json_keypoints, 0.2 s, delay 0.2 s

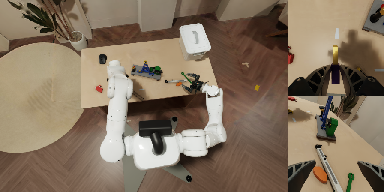R 503 -305 110, 62 67 -42, 79 -48 39, 85. L 511 221 127, 14 3 -99, 10 -99 -1, 16. Camera -32 48 1280, 33 -1 -94, -5 -100 0
{"right": {"points": [429.3, -385.2, 160.3, 461.9, -279.8, 89.6, 544.7, -330.9, 130.2]}, "left": {"points": [494.7, 217.9, 245.5, 513.2, 203.4, 126.5, 509.5, 238.8, 126.9]}}

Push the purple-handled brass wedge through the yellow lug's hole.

{"right": {"points": [429.2, -385.1, 160.2, 461.9, -279.7, 89.5, 544.6, -330.8, 130.1]}, "left": {"points": [489.0, 243.4, 257.4, 506.8, 237.0, 138.5, 503.9, 256.8, 138.6]}}
